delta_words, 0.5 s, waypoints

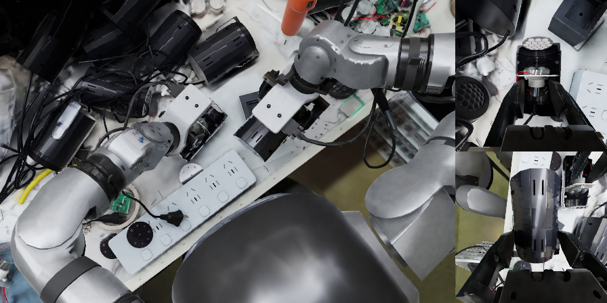R 87 654 170, -23 94 -25, -74 0 67, 68. L -66 724 161, 31 88 35, 76 -1 -65, 38. Camera 761, 0 99 16, 100 0 0

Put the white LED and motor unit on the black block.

R right 0 tipaway 0 close 41 L left 1 down 5 near 1 cw 1 open 1
